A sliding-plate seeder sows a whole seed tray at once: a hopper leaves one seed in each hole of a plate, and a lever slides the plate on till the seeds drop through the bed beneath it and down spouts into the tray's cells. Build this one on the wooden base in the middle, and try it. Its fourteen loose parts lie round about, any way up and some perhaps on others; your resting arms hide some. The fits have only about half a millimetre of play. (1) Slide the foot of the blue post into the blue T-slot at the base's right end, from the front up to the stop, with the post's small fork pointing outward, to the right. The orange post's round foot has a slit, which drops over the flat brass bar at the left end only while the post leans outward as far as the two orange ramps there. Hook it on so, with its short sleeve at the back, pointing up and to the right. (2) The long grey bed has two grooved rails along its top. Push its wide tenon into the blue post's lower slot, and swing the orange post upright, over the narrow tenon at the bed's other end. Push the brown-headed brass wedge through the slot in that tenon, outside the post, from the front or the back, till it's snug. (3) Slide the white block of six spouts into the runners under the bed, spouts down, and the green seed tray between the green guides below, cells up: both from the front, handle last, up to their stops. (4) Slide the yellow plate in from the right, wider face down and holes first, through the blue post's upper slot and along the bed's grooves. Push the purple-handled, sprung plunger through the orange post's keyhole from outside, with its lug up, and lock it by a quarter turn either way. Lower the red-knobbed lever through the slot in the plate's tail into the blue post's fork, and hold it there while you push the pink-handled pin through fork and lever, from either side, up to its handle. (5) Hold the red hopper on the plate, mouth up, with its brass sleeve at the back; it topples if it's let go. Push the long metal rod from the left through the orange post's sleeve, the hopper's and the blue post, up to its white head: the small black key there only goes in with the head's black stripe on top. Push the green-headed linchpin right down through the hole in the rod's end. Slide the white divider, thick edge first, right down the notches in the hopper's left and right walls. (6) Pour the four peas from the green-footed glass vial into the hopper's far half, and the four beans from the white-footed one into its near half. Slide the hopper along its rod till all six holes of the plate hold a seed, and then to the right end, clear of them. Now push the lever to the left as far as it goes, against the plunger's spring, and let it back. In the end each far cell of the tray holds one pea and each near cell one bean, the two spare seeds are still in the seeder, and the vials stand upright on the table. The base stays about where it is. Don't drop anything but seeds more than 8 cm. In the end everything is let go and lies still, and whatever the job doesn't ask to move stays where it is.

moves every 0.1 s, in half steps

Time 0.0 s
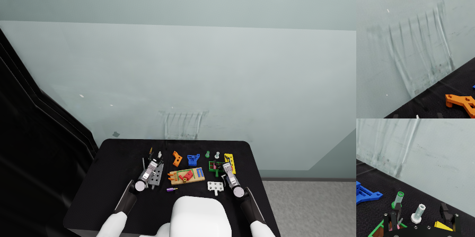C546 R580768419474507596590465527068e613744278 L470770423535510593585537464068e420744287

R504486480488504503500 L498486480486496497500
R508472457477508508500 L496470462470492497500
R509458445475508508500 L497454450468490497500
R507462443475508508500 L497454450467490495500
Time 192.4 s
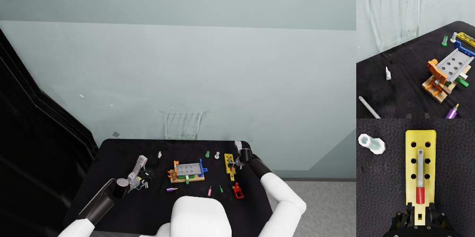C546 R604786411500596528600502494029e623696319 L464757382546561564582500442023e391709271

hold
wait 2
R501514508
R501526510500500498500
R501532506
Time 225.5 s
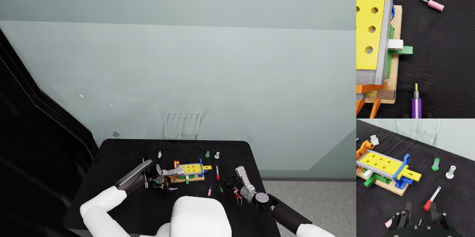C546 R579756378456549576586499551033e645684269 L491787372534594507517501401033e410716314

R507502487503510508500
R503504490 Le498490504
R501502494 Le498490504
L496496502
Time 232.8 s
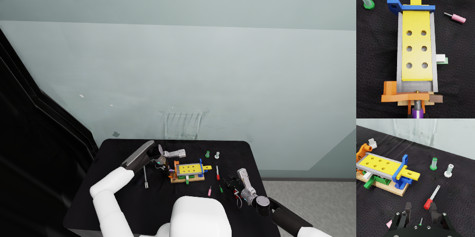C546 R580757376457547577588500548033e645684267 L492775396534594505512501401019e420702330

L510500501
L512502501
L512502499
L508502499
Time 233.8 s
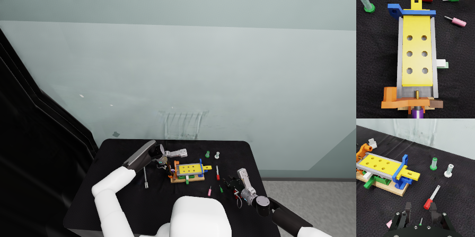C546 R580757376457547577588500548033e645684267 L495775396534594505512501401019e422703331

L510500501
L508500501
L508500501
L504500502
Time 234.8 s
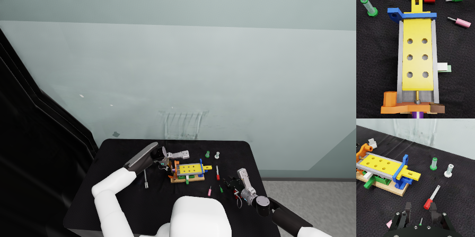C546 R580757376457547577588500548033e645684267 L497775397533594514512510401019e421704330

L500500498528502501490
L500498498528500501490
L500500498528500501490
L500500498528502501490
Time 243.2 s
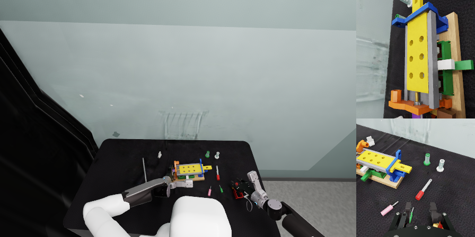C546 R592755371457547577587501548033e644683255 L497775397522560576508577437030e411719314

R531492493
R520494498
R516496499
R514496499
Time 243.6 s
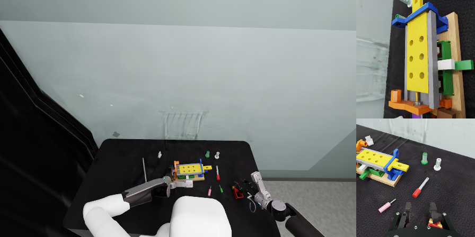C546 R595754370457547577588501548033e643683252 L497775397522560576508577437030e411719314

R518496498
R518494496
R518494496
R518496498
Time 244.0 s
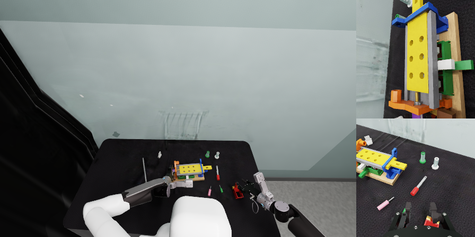C546 R598753369457547577588501548033e643683250 L497775397522560576508577437030e411719314

R512496501
R506498501
hold
hold
L496484480
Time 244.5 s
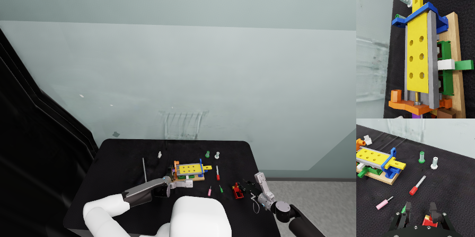C546 R599753369457547577588501548033e643683249 L497775396522560577508577437030e411719313

L492470463
L511460447497494490500
L531456441492486483500
L555466447490482475500
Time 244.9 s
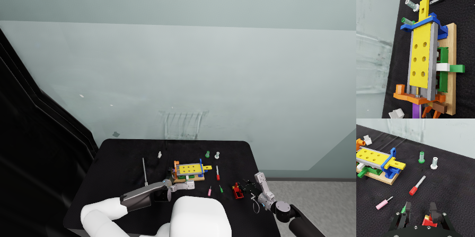C546 R599753369457547577588501548033e643683249 L499767388521561577518575436030e410720311

L572476457491482473500
L553490469492488481500
L552490473495488484500e533486547
L560484476496484480500
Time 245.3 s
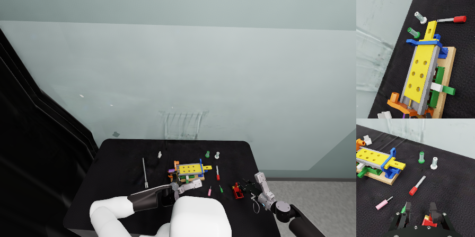C546 R599753369457547577588500548033e643683249 L509764381521561576537567436030e417724316

L554492477494490482500
L554500473492490483500
L559502468492484479500e562558492
L554502471492488481500
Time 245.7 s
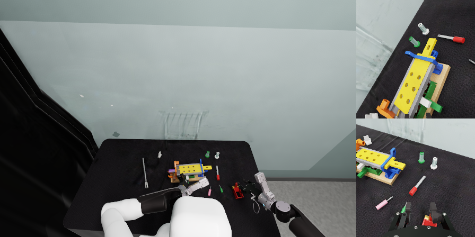C546 R599753369457547577588500548033e643683249 L519763377521561576552559438030e427733316

L554504471490488481500
L561502468490482477500e567552482
L553506469490488481500e549532491
L554504471492490481500
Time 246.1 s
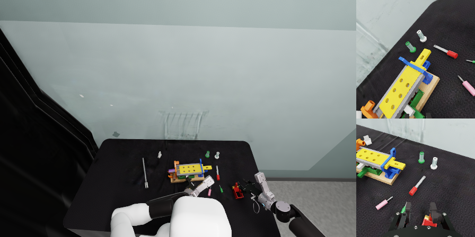C546 R599753369457547577588500548033e643683249 L529763372522562575566548442030e438742313

L561504468492484477500
L553506469492488483500
L551518467490488481500
L557524467490482477500
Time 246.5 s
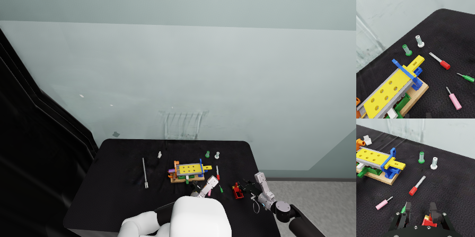C546 R599753369457547577588500548033e643683249 L538765368522562575578536448030e449750304

L548520471490488483500e550528457
L545534470488488481500
L546542476492482477500
L540538474492490483500
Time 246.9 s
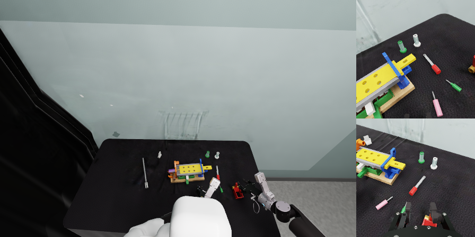C546 R599753369457547577588500548033e643683249 L547771363523563574587521456030e458754297

L534544477490490483500e528518451
L535550483492484479500e531518441
L530550477490488483500
Re500500500 L515524487495496492500e505502493
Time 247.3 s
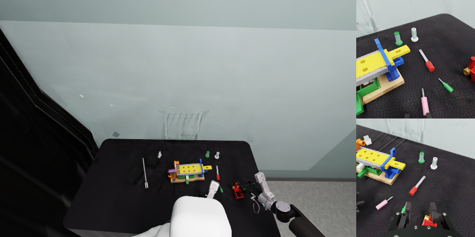C546 R599753369457547577588500548033e643683249 L551779361523563574592509463030e462756290

L515520491495496492500
Re500500500 L512516495497496494500e502498504
L516522495497496494500
Re500500500 L512512495e501498508
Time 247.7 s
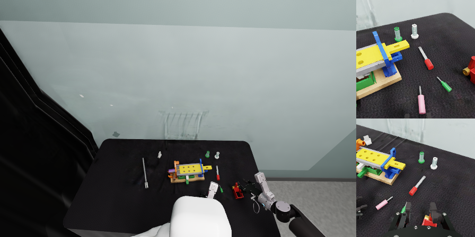C546 R599753369457547577588500548033e643683249 L553783360524564573594504466030e462756290

L514516495497498494500
Re500500500 L510508497e501498508
L510514497498498496500
L510512497498498496500
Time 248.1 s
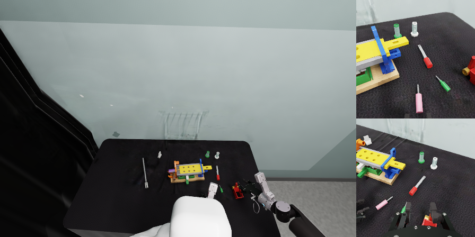C546 R599753369457547577588500548033e643683249 L555786360524564573595501468030e462756291

L510514499
L510512499
L508512501
L508512501
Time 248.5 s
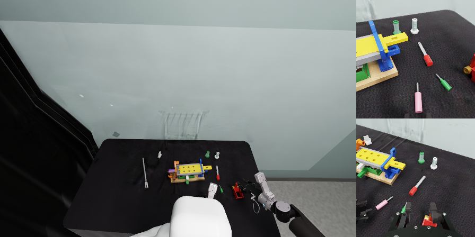C546 R599753369457547577588500548033e643683249 L555789360524564573595500469030e463756291

L510510503e507502491
L510508501e507502489
L506506495
L504502496
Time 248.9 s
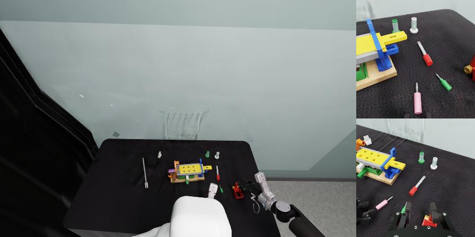C546 R599753369457547577588500548033e643683249 L556790361524564573595500468030e463756290

L504498498
L504498498
L504498498
L504498498
L504498500
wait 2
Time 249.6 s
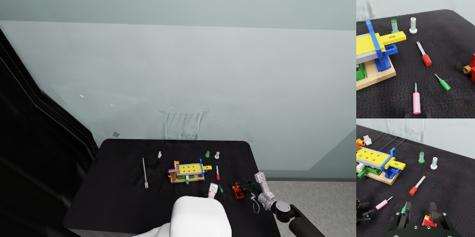C546 R599753369457547577588500548033e643683249 L556790361525564573595500468030e464756290

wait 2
L503510512
L508518519
L506518524
L506514522
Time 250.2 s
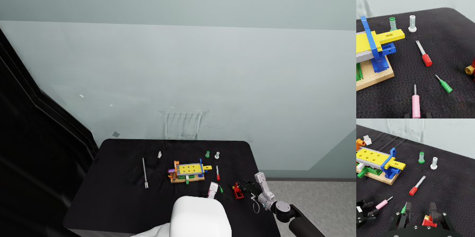C546 R599753369457547577588500548033e643683249 L558793364525565572595500468030e465756292

L504512518
L501508516
L501508514
L503508514
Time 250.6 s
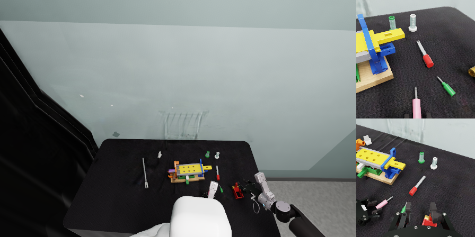C546 R599753369457547577588500548033e643683249 L558795366525565572595500468030e466755293

L503508514
L503504512
L501500508502498498470
L500498504502498498470
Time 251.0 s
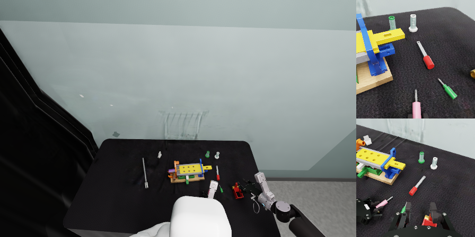C546 R599753369457547577588500548033e643683249 L559796368525564573595499468016e467755294

L498500502500500500482
L498502502500500500487
L498500500500500500487
L498500500500500500487
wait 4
R494504505505486491500 L498476500
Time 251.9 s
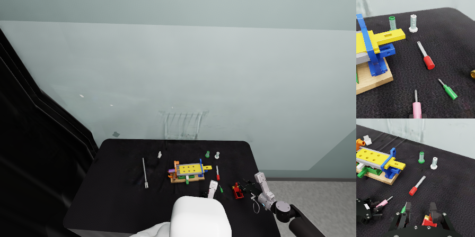C546 R599753369457547577587499550033e643683250 L559796368525564572595499468014e466755294

R491510509508474483500 L496452502
R489514511510470481500 L485442509499496486490
R489512511512470481500 L473446513495494472490
R489516511510468481500 L463460514493494467490
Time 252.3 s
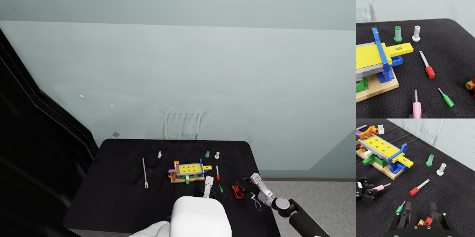C546 R597755371447547570573483566033e644683256 L556785369531563571595487470014e461755293

R489516511508468481500 L461466512493494465490
R489514513510468481500 L457472514493492465490
R489512513510468481500 L457474514493492465490
R489512513510468481500 L457474514493492465490
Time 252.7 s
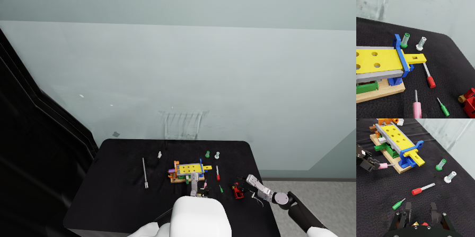C546 R595758373439551560553469579033e645684265 L548779372544557570589461476014e450756288

R489512513510468481500 L455474512493492465490
R489512513510468481500 L455474512492492463490
R487512515508468481500 L455474514491492465490
R487512515508468481500 L457478514493492469490
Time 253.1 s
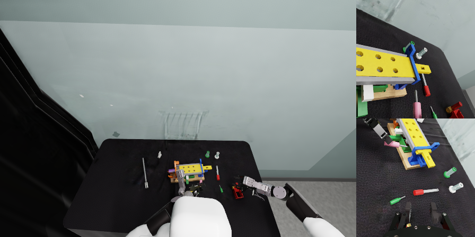C546 R592761375433556549528458586033e645684273 L541773374555548569577438482014e441755282

R487510515510468481500 L461476514495494470490
R489512513508468479500 L474490506496496482490
R487512513508468479500 L486498505
R487510515510468479500
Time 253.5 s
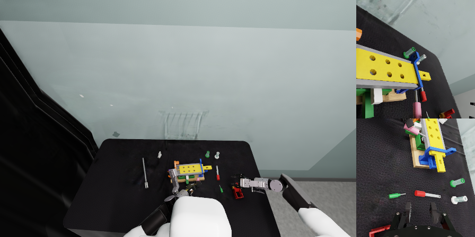C546 R590764377432564537501451587033e644684282 L537771375558543569570430485014e437754279

R487510515508470479500
R487510515508470479500
R485510513508468479500
R485512513508468479500e488510539
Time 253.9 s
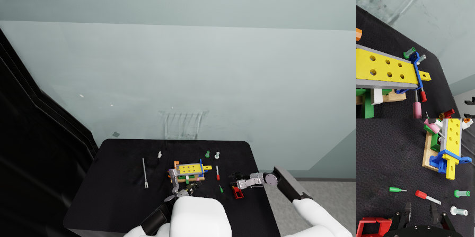C546 R589767379436572526474448581033e641684291 L537771375558543569570430485014e437754279

R485510515508468479500e486510540
R485514513508470479500
R485516511508470477500
R485512513508470477500
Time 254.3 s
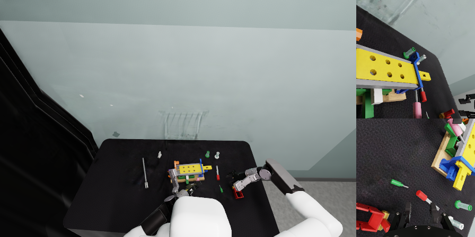C546 R587770380443580518452449571033e639685297 L537771375558543569570430485014e437755279

R485510515510472477500
R485510515510472475500
R483510514510472475500
R479512514510472475500
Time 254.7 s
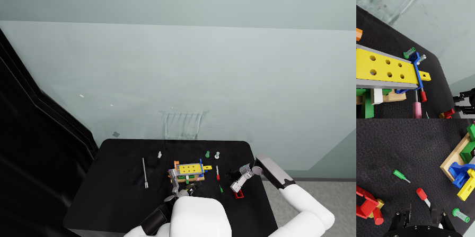C546 R585773384457589513428457554033e635684305 L537771375558543569570430485014e437755279

R481514512510472475500
R481514510510472473500
R483514510510474473500
R481514512510474473500
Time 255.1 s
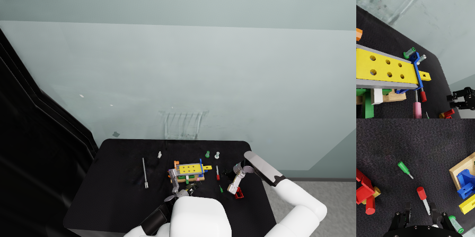C546 R583776386473595513412470537033e631683311 L537771375558543569570430485014e437755279

R483514512512474473500
R481516512512476473500
R481516510512478473500
R481518510513478471500
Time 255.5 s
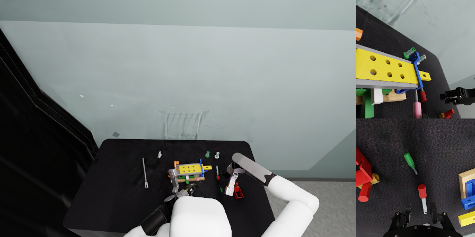C546 R581779389491598519403487520033e627683316 L537771375558543569570430485014e437755279

R483518510513478471500e480510522
R481522508512480475500e478516522
R478526506508486481500
R482522504505490487500
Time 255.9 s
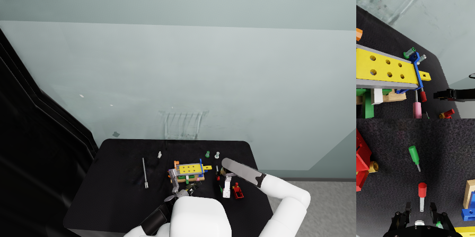C546 R579783392504596527400502508033e623685320 L537771375558543569570430485014e437755279

R490520501501494494500
R496518500
R498518500
R498518502
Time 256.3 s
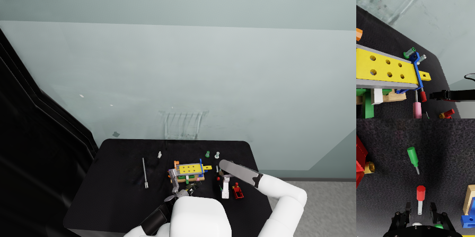C546 R578786393506596527400504506033e621686321 L537771375558543569570430485014e437755279

R498518502
R498516500
R498510498
R498506498
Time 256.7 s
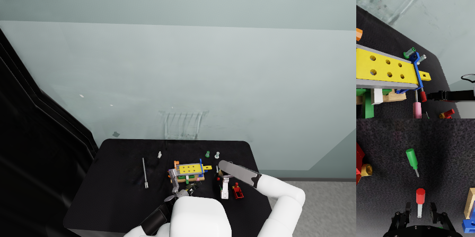C546 R578788393506596527400504506033e621687322 L537771375558543569570430485014e437755279

hold
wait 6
R500516504
R501528508500502502500
R503532506
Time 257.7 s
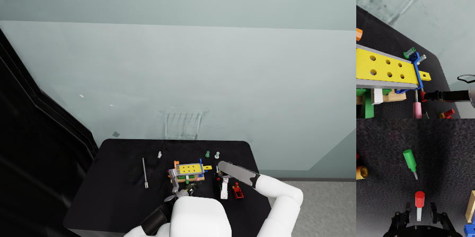C546 R578792394505596527400503507033e619689323 L537771375558543569570430485014e437755279

R503526506
R501520506
R500516504
R502516504
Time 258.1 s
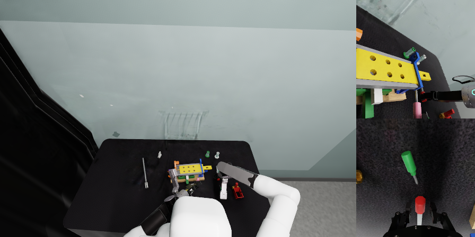C546 R578795395505596527400503507033e618691324 L537771375558543569570430485014e437755279

R502510502
R500510502
R500512504
R500512502
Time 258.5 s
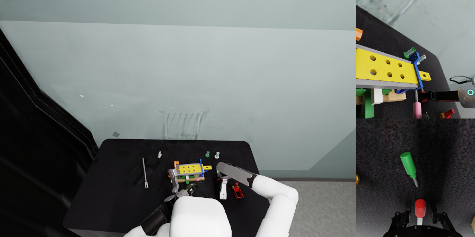C546 R578798396505596527400503507033e617692325 L537771375558543569570430485014e437755279

R502506500500500500467
R500502500500500500467
R500500500500500500479
R500500500500500500483
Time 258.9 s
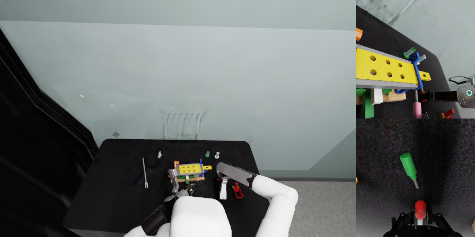C546 R578798396505596527400503507018e617692325 L537771375558543569570430485014e437755279

R500500500500500500483
R500500500500500500483
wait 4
R500472500
R500446500
R496440504499502514490
R495450507496506526490
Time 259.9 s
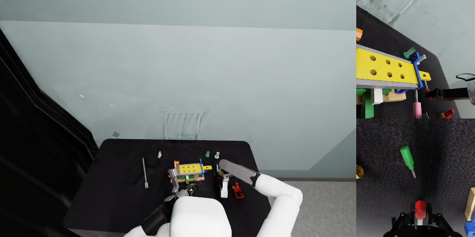C546 R577790395499597525400497508018e620689323 L537771375558543569570430485014e437755279

R502462504493510533490
R503468506491510535490
R507472505491512535490
R505474506491512535490
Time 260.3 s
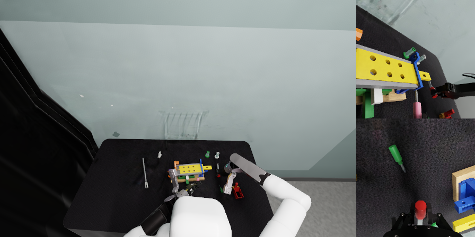C546 R576784395476595519405473515018e625688318 L537771375558543569570430485014e437755279

R504476504491514537490
R504478504491514537490
R506478503491514535490
R504478504491514535490
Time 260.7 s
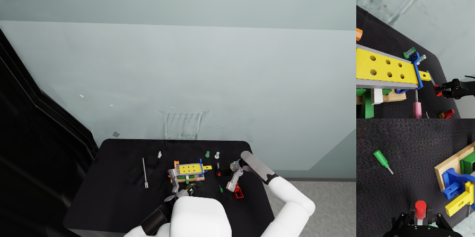C546 R576780395456588517415453524018e627690316 L537771375558543569570430485014e437755279

R504476504491516535490
R504478502491516533490
R504478502491516533490
R502478502491516535490
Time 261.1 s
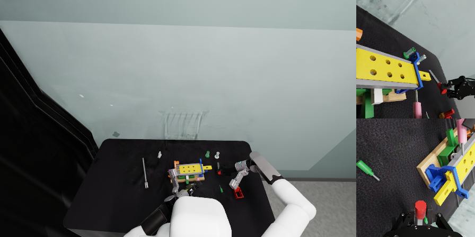C546 R575774396435574517435434537018e628693314 L537771375558543569570430485014e437755279

R504478504491518533490
R504478502489518533490
R502476502491518533490
R504478502491520531490
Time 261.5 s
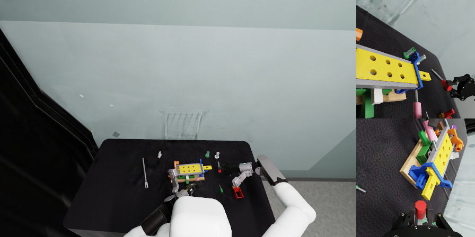C546 R574770396422559521455424548018e629696312 L537771375558543569570430485014e437755279

R504478500489520531490
R504478500489520531490
R504480498489520531490
R502480498489520531490
